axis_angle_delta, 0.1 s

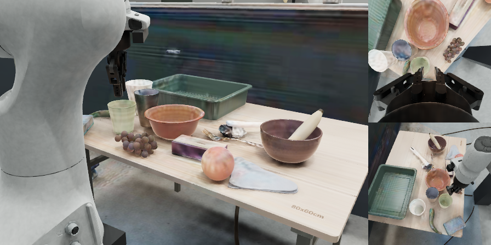R 391 196 145, 12 7 -99, -88 -46 -14, 32. Camera -266 -377 363, 81 47 -35, 50 -87 0

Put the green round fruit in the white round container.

position: 0.2 0.4 -0.8; rotation: -0.07 0.06 1.00 1.3; gripper: 3.2
